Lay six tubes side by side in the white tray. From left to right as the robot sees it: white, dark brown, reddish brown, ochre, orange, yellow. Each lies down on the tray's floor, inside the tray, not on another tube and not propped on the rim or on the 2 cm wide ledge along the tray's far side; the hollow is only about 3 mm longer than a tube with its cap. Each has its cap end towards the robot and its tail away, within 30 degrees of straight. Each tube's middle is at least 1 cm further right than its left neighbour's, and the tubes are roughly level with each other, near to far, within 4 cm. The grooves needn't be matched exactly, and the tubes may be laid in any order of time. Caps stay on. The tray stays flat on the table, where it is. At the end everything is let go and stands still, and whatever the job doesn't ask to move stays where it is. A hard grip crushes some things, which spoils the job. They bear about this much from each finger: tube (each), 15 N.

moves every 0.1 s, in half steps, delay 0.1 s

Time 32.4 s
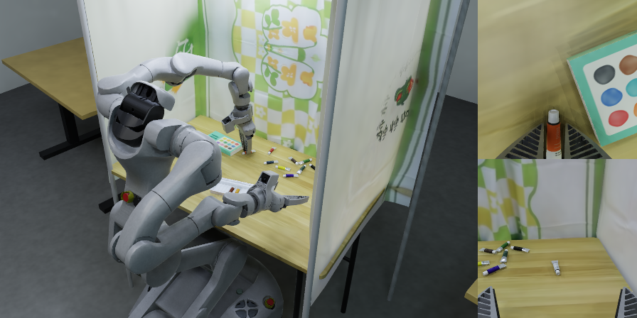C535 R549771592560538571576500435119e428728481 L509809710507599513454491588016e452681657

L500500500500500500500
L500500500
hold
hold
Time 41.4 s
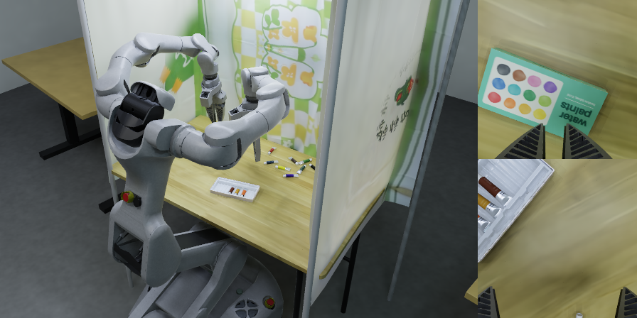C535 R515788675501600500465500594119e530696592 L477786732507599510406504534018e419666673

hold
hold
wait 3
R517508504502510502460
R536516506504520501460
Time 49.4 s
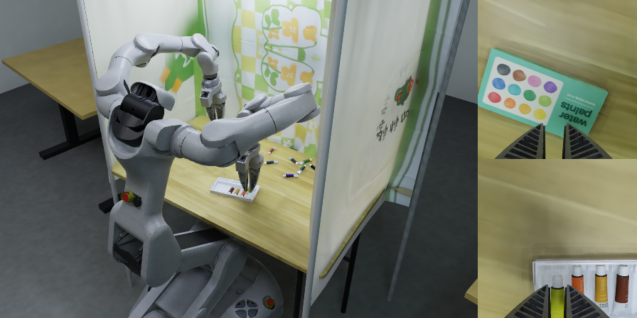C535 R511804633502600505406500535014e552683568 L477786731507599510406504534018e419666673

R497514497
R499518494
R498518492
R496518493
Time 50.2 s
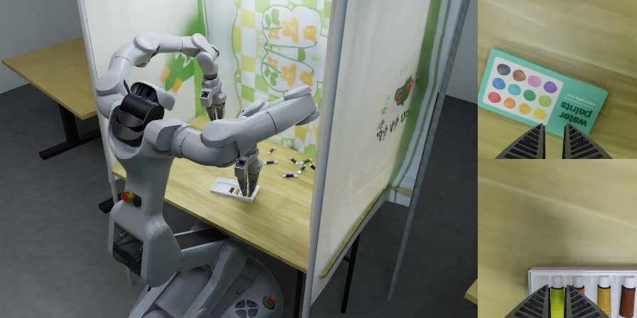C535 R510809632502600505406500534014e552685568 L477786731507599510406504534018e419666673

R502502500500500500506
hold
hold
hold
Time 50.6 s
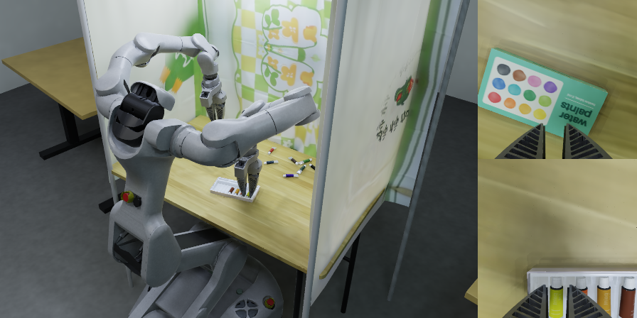C535 R510810632502600505406500534019e552686568 L477786731507599510406504534018e419666673

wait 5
R500492500
R500484500
R500470502
R500458502
R515456521504492501500
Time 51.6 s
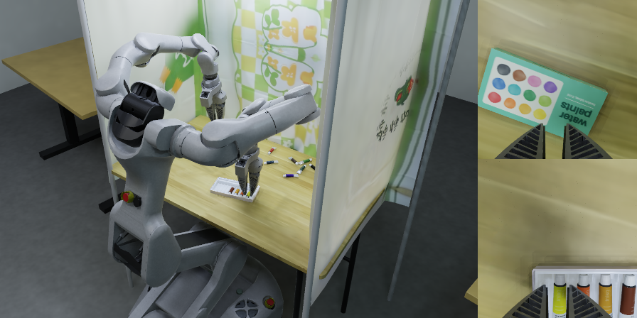C535 R511806632502600505406500534019e552684568 L477786731507599510406504534018e419666673

R529458539509484502500
R551472565513476501509
R565484580514470499509
R575494590514466499505e497540513
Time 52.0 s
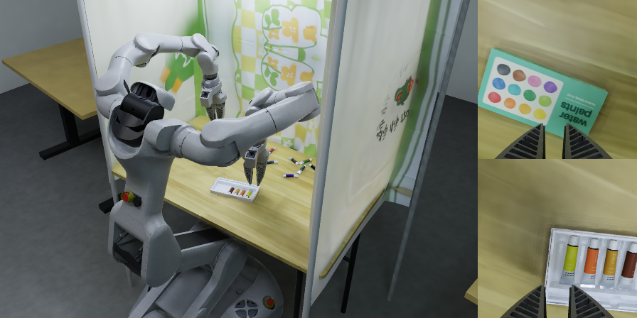C535 R519800642501599512402498520025e552682567 L477786731507599510406504534018e419666673

R576500596516462500500e494554518
R583510590516462499500
R584508594518460496500
R580506601520460496500
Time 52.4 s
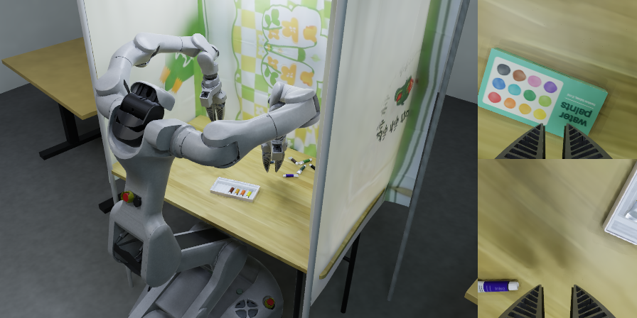C535 R537799663498597525400500491027e551690571 L477786731507599510406504534018e419666673

R579506608520460496500
R573510601519464494500
R561510593519468494500
R545512574515474495500
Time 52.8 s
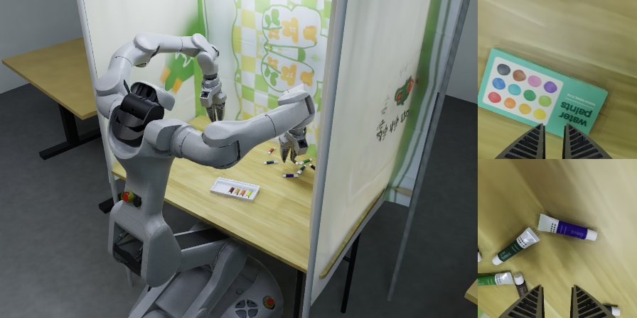C535 R554800683494593537407508465027e546695576 L477786731507599510406504534018e419666673

R535512558511480495500
R516510533508488498500
R501508516504496499500
R497504505
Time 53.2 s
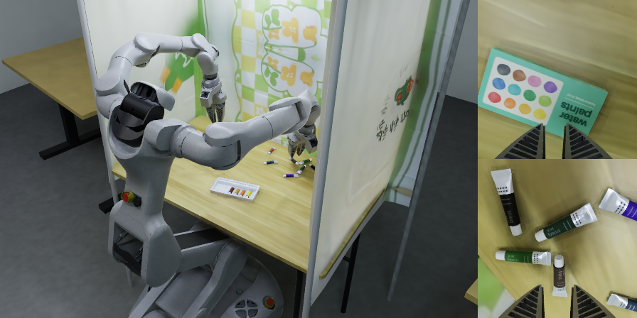C535 R561802693492590543412513455027e542702581 L477786731507599510406504534018e419666673

hold
hold
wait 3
R500502502
R501504504
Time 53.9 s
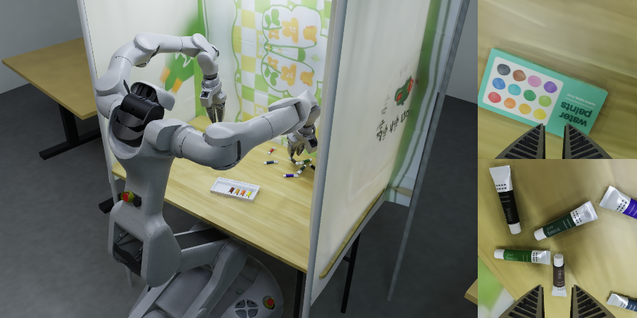C535 R561802693491590543412513455027e541702581 L477786731507599510406504534018e419666673

R501510504
R501516506
R499520504
R496524501
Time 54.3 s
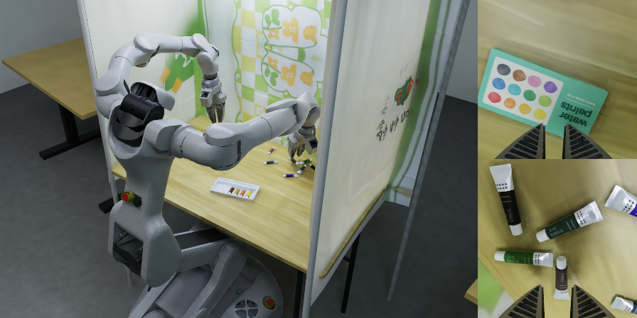C535 R561804694492590543412513455027e539705583 L477786731507599510406504534018e419666673

R498524498
R500522500
R500516500500502500491
R498512500500502500491
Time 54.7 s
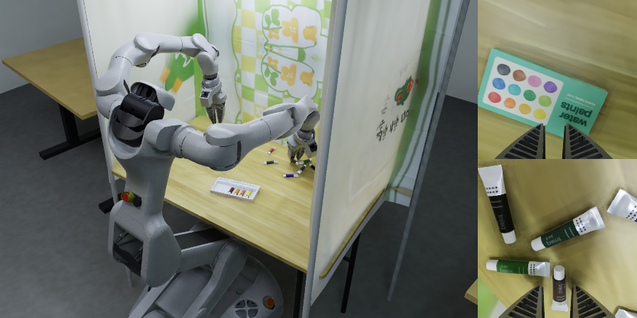C535 R561809694492590543412513455025e537708584 L477786731507599510406504534018e419666673

R498506500500502500490
R498502500500500500495
R498500500
hold
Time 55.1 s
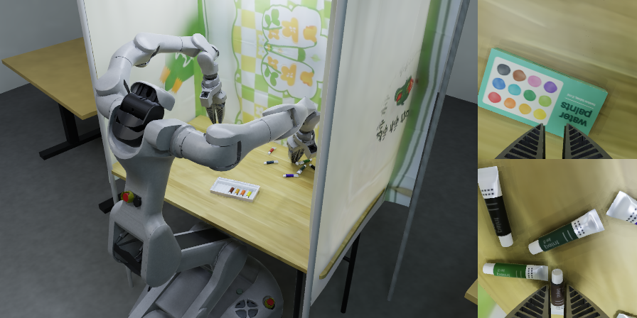C535 R561810694492590543412513455014e537709584 L477786731507599510406504534018e419666673

hold
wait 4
R498492500
R498484500
R498470500
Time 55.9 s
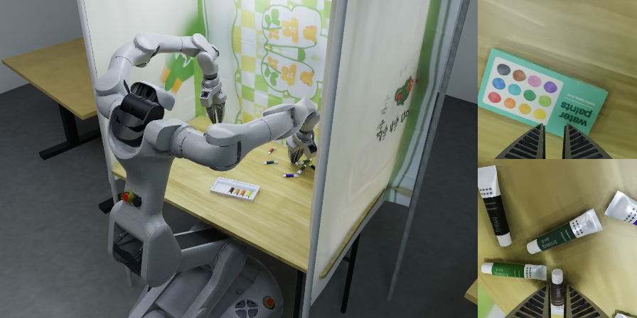C535 R561809694492590542412513455014e538708583 L477786731507599510406504534018e419666673

R498458500500504500500
R481456488498508502500
R464458477497512505500
R442468460495520505500
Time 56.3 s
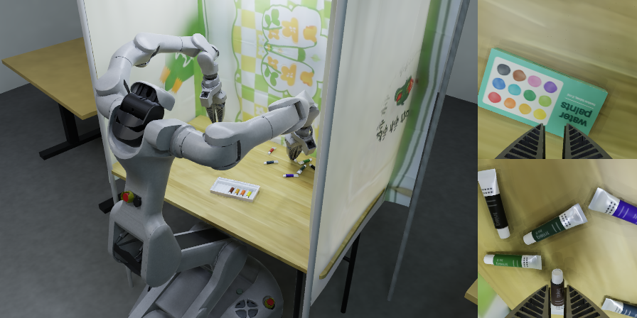C535 R558804692493591541410512457014e542701581 L477786731507599510406504534018e419666673

R427478448493526506500
R409488430490528508500
R401494421487532507500
R398498420487532507500
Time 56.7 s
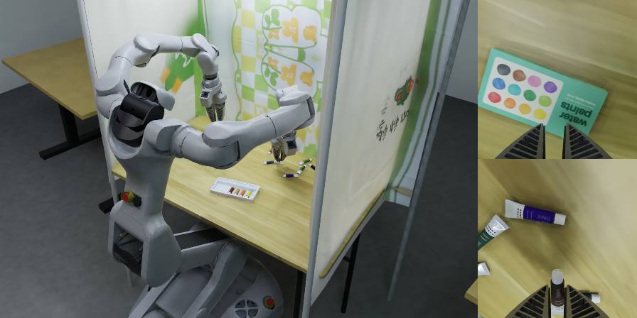C535 R541800681497593538403506476014e548694575 L477786731507599510406504534018e419666673

R432502443493518504500e510524481
R432504443493518504500e508530482
R445506453493518504500
R424504443493522504500
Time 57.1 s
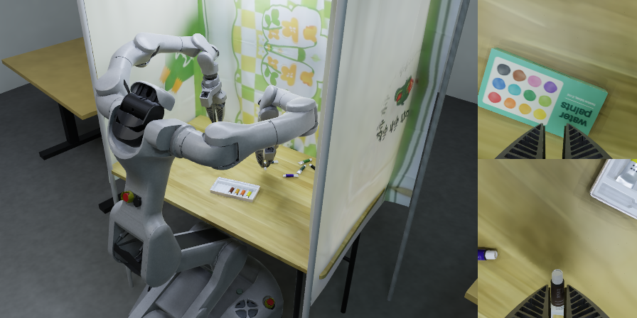C535 R526800669500595532400503492014e550697571 L477786731507599510406504534018e419666673

R398498428491534506500
R382502419491534506500
R391506424493532504500
R402510427493530504500
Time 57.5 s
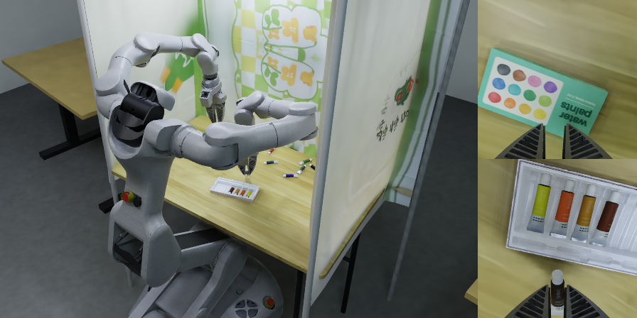C535 R507800655504596527401500515014e551700569 L477786731507599510406504534018e419666673

R412512435493526504500
R432512450492520502500
R445512463494514501500e487484525
R467506479498508502500e494464520
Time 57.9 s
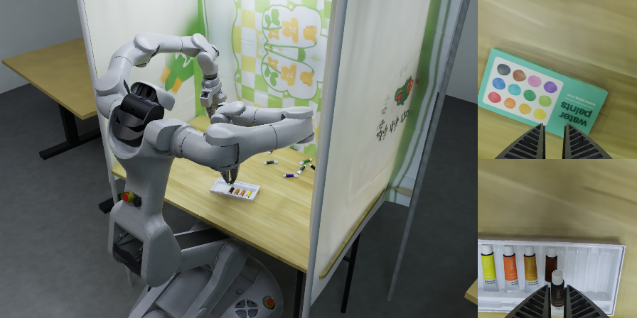C535 R492803643507598521405500532014e549704571 L477786731507599510406504534018e419666673

R487492499
R498492502
R498498498e499486506
R497498497e499486506
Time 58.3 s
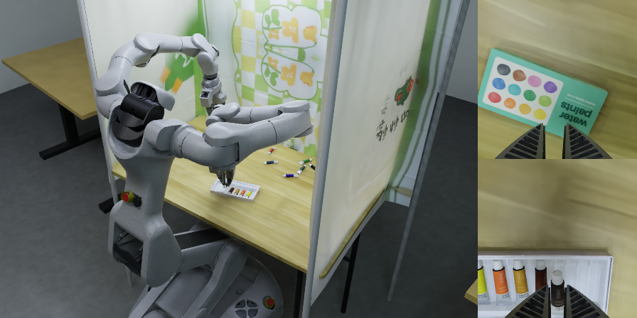C535 R489803642507598521406500534014e548700573 L477786731507599510406504534018e419666673

R498496500
hold
hold
R496502499
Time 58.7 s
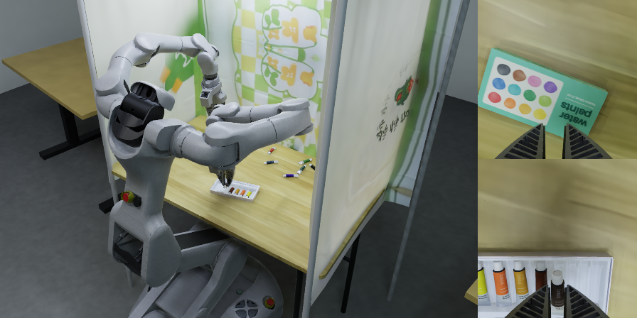C535 R489803642507598521406500534014e548698574 L477786731507599510406504534018e419666673

R494504499
R494510499e490468519
R492514500e488462521
R501506514
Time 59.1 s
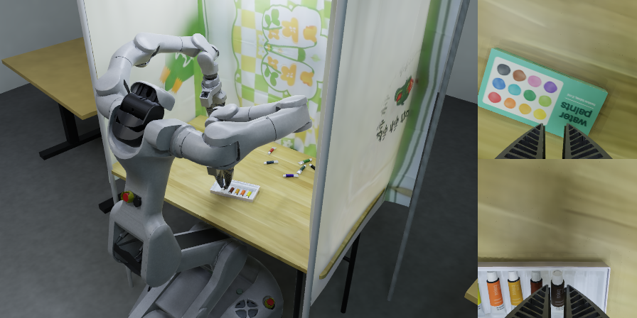C535 R487805641506598520406499534014e547696575 L477786731507599510406504534018e419666673

R505512513
R506514509e491484514
R503516503e491480514
R504506507
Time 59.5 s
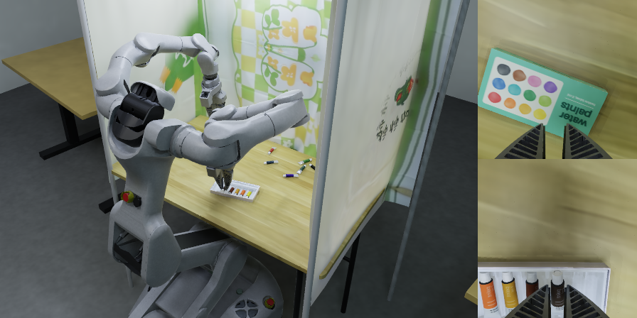C535 R487808642506598520406499534014e546693578 L477786731507599510406504534018e419666673

R505506505
R505504503498500498506
R504504501498500498506e495492507
hold
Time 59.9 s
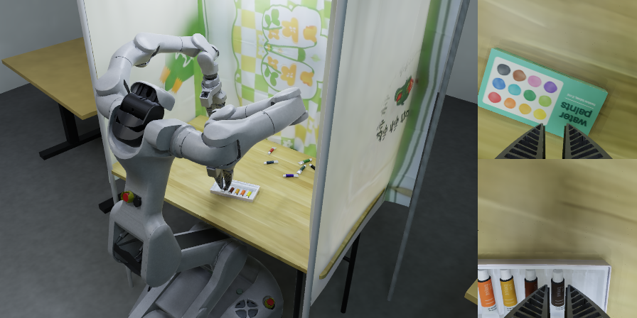C535 R487808643507598520406500534017e545692579 L477786731507599510406504534018e419666673

R505500503
R505500503
hold
hold
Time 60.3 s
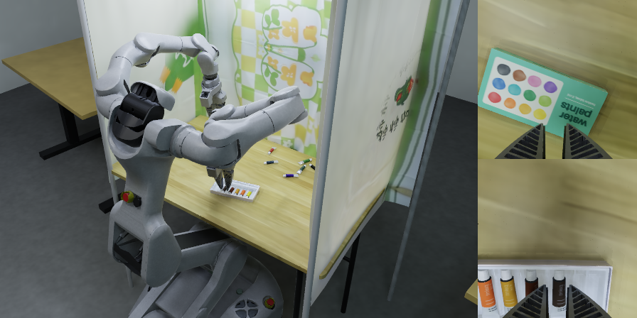C535 R488808643507598520406500534018e545691579 L477786731507599510406504534018e419666673

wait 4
R500494500
R500486500
R500474500
R502466500
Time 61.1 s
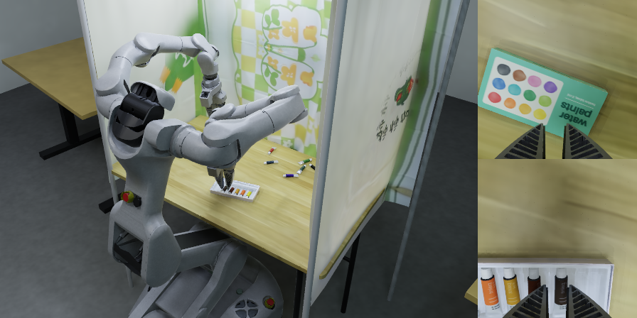C535 R488807643507598519406500534018e545689579 L477786731507599510406504534018e419666673

R523464501500502500500e508458488
R543466501e514454481
R572476503499502496509
R590488501497504497509
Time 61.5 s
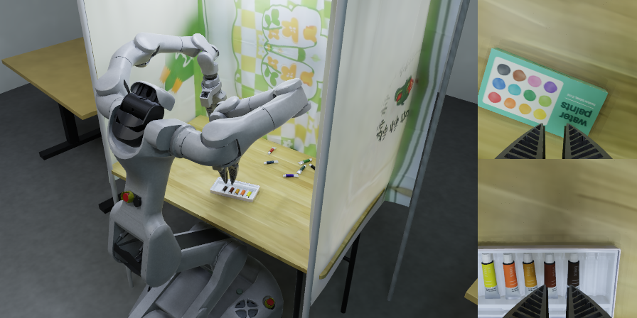C535 R494801642508598519406501535021e547683576 L477786731507599510406504534018e419666673

R611494502497506497505
R626494505499506496500
R640494504499508496500
R648494504497508495500
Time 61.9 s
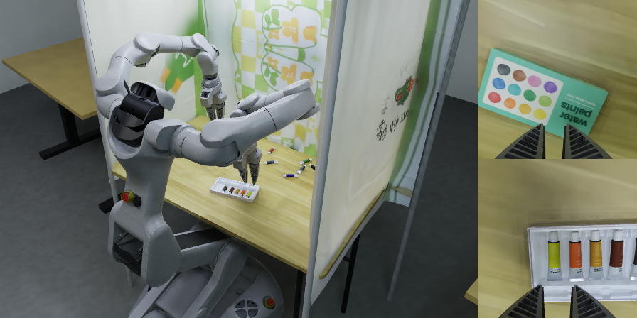C535 R516800642510598515408503539027e552681568 L477786731507599510406504534018e419666673

R654496503497508495500e519518465
R654496503497508495500e514526472
R649502496495508497500
R647502496495506495500
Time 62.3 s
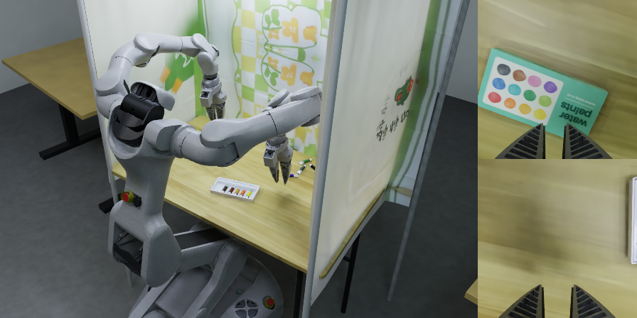C535 R547799642514598512410508543027e555683561 L477786731507599510406504534018e419666673

R638506496495506495500
R628512494495506495500
R611514494495506495500
R597516493495506497500
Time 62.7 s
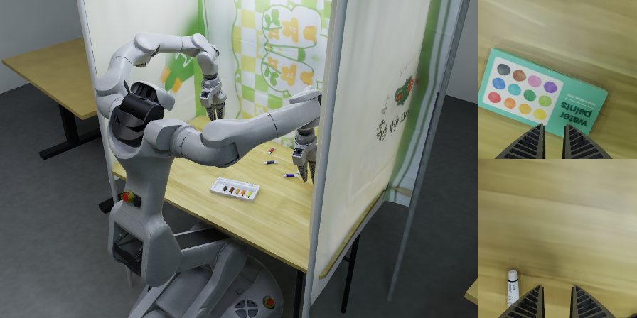C535 R575800642517598509413511547027e555687563 L477786731507599510406504534018e419666673

R572518494e487538525
R552516495497502497500e487534523
R523514495
R507508496
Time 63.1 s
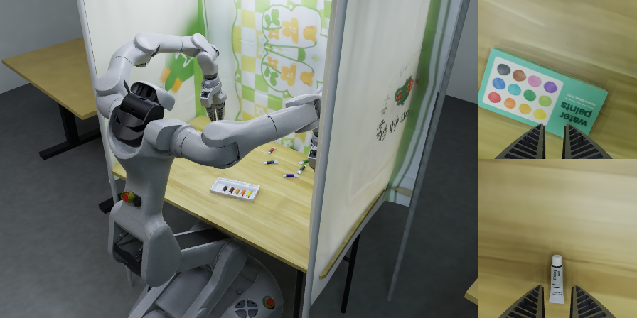C535 R589802641519598507414514550027e552692568 L477786731507599510406504534018e419666673

hold
hold
hold
hold
hold
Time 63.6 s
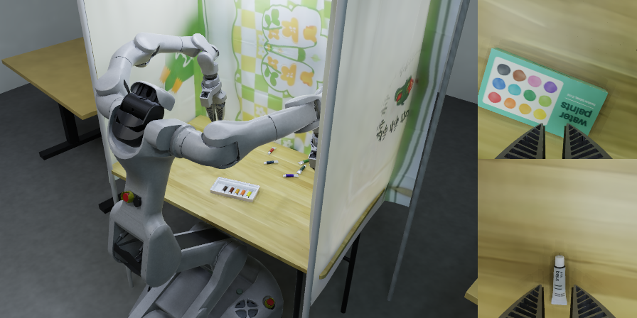C535 R589803641520598506414514550027e552693568 L477786731507599510406504534018e419666673

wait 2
R500502498
R499504496
R499510494500502500500
R500516492500504500500
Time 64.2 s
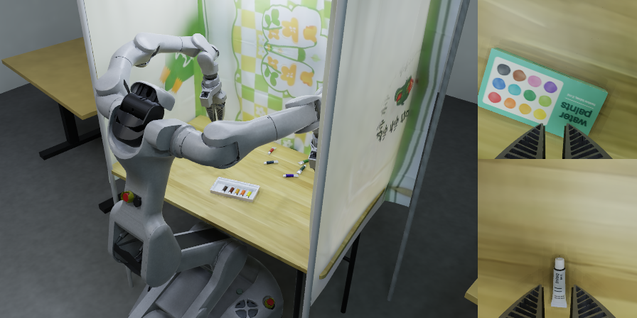C535 R589803641520598506414514549027e552693568 L477786731507599510406504534018e419666673

R499522494
R497524497
R498524500
R502522500
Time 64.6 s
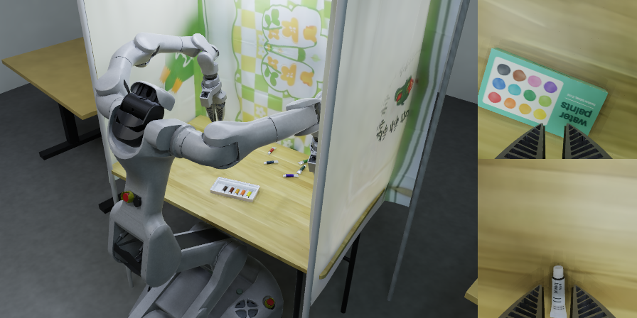C535 R589807640519598506415514551027e553695567 L477786731507599510406504534018e419666673

R504516499500500500492
R504512499500500500492
R503508497498500500491
R502504498498500498495
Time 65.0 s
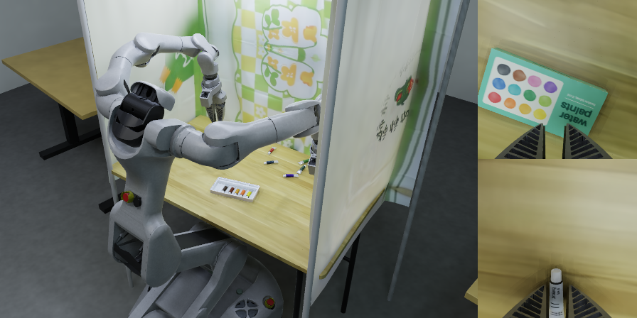C535 R589810640519598506415513551017e552697568 L477786731507599510406504534018e419666673

R502502498
hold
hold
hold
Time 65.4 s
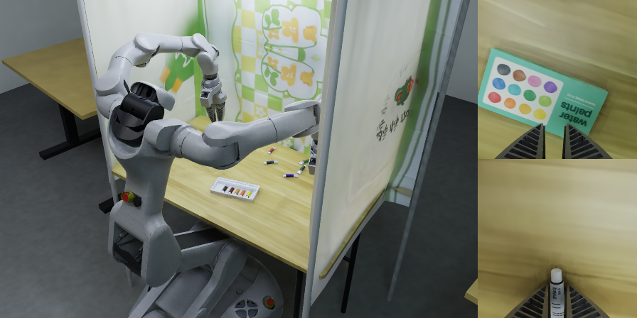C535 R589810640520598506415514550014e552697568 L477786731507599510406504534018e419666673

hold
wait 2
R500494498
R500484498
R498470498
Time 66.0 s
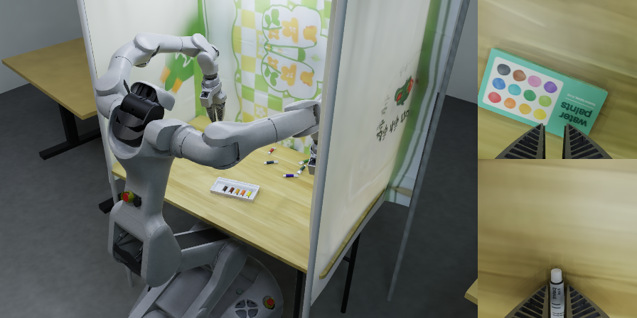C535 R589810640520598505415514550014e552697568 L477786731507599510406504534018e419666673

R498460500
R480458502502500502500
R462460504
R438470507504496501500
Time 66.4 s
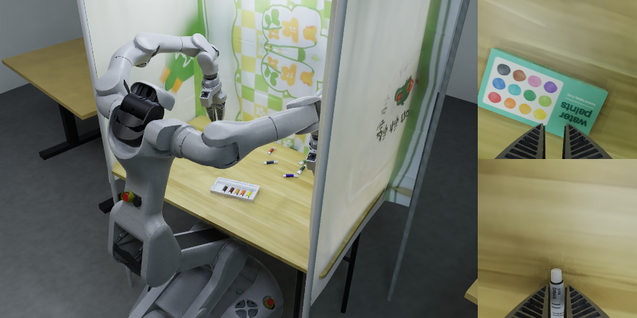C535 R585804639519598505415514550014e553692566 L477786731507599510406504534018e419666673

R419480512506494501500
R398488510507494503500
R386492511507494503500
R372492512509494502500
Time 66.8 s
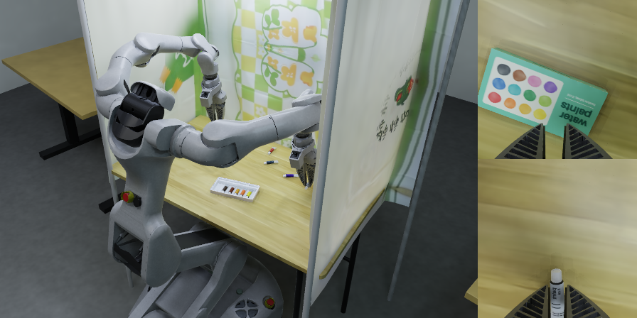C535 R567802640517598508413511547014e556688560 L477786731507599510406504534018e419666673

R361492512509494504500e506508489
R353492512509492504500e500516500
R349504504507492505500
R347502505507492505500
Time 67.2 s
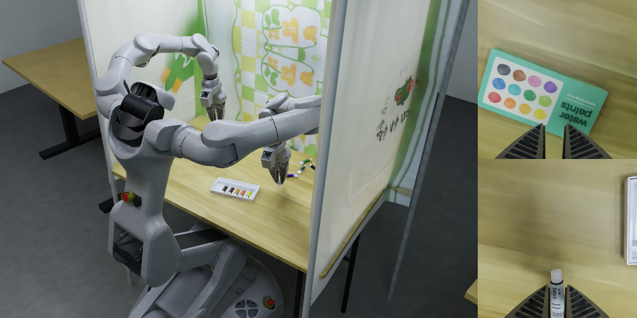C535 R539800642515598515410507543014e556688559 L477786731507599510406504534018e419666673

R348500507507492503500
R354500506505492503500
R358502507505492503500
R372508506507492503500
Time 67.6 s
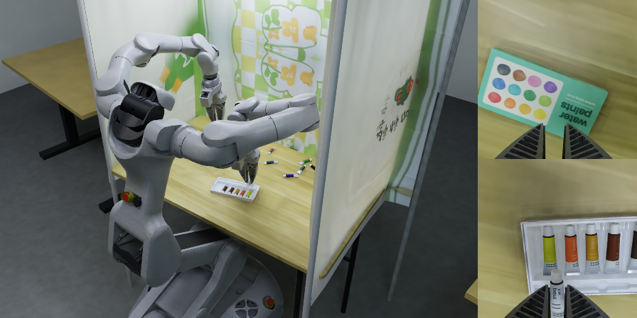C535 R509800644512597520408503539014e553690567 L477786731507599510406504534018e419666673

R382512503505492503500e460496560
R407510504504494501500e461486556
R424506507504496501500
R450506505
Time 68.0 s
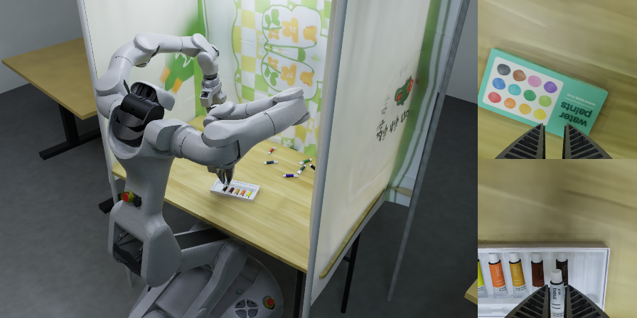C535 R488803645510597524406501535014e546691578 L477786731507599510406504534018e419666673

R469504501e480482523
R486500501e487478515
R500494508
R501496506
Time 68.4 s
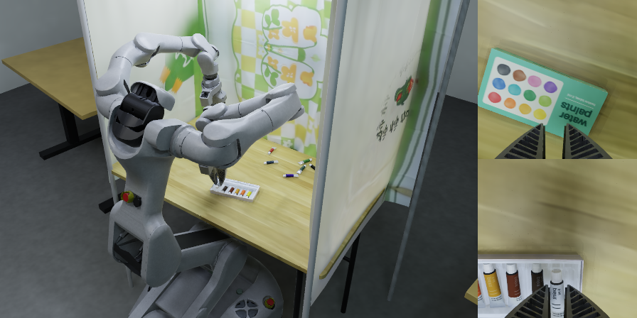C535 R482804644509597524406500534014e542690582 L477786731507599510406504534018e419666673

R501498504
R501498504
R503498503
R503498503
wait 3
